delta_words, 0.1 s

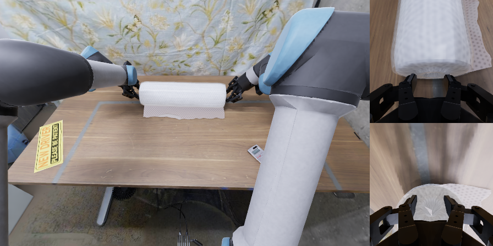R 205 566 700, -55 81 21, -8 20 -98, 45. L -247 565 732, 57 81 12, -7 20 -98, 45. Camera 627, -1 74 67, 100 2 0

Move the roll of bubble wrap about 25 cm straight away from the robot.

R right 20 up 12 near 7 tipaway 0 L left 31 up 16 near 2 tipaway 0 close 1
